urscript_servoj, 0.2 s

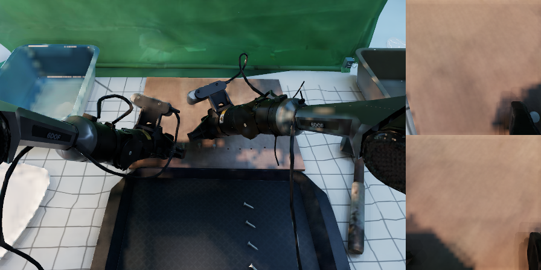R joints 33 131 -89 -1 8 1, 489 23 25, 58 37 -72, 54 -84 1, 0. L joints -23 113 -54 1 -10 0, 435 114 30, 66 -27 -70, -39 -92 -1, 18. Camera 0 47 531, 67 -3 -74, -1 -100 3
servoj([0.5836, 2.2902, -1.5618, -0.0112, 0.1329, 0.0209]) # right
rq_move(255) # right
servoj([-0.4091, 1.9783, -0.9501, 0.0092, -0.1832, -0.0059]) # left
rq_move(209) # left

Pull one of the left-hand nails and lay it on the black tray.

servoj([0.5801, 2.2897, -1.5679, -0.0139, 0.1218, 0.0218]) # right
servoj([-0.4043, 1.9864, -0.9480, 0.0298, -0.1973, -0.0207]) # left
rq_move(207) # left
